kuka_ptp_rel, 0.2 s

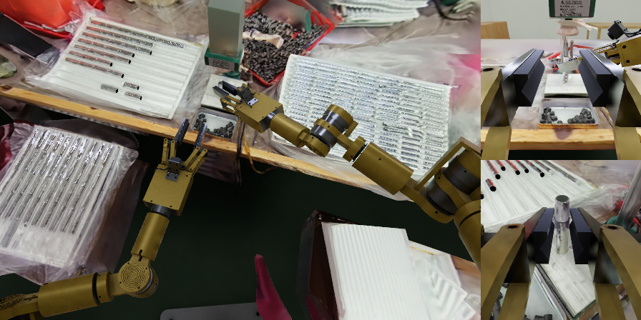R joints -32 66 29 -60 36 25 22, 744 -65 93, 74 52 -42, 58 -81 2, 15. L joints 58 92 -19 -74 57 63 -89, 577 12 166, 94 -34 -7, -34 -94 0, 35. Camera 151 -36 915, 40 -7 -91, -8 -100 5

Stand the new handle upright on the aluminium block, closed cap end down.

R: PTP_REL {A1 -0.40, A2 0.26, A3 -0.02, A4 0.58, A5 -1.03, A6 -0.32, A7 0.53}
R: GRIP(0.0)
L: GRIP(36.5)
